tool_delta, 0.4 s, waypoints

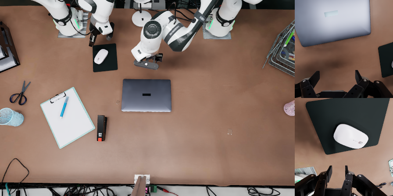R -357 948 685, -46 88 -13, -2 -16 -99, 37. L 7 886 524, -3 98 20, -98 -7 18, 88. Camera 1039, 0 95 31, 100 0 0

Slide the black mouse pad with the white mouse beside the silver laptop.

R556453511502488495501 L517365436507515514501
